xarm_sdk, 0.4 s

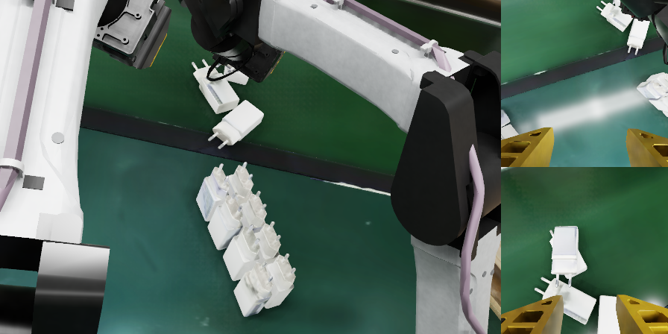R 437 38 137, 66 -33 -68, -46 -89 -1, 34. L 271 199 262, 46 -17 -87, -30 -95 2, 47. Camera -173 159 704, 58 -18 -79, 6 -96 27
right.set_servo_cartesian([437.5, 38.5, 137.1, -179.2, -47.3, -27.9])
right.set_gripper_position(310)
left.set_servo_cartesian([271.3, 199.2, 262.4, 178.5, -29.4, -16.8])
left.set_gripper_position(429)

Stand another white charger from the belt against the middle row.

right.set_servo_cartesian([448.3, 71.6, 117.6, -178.9, -51.0, -29.5])
right.set_gripper_position(309)
left.set_servo_cartesian([279.2, 241.1, 300.4, 179.8, -28.8, -4.1])
left.set_gripper_position(438)
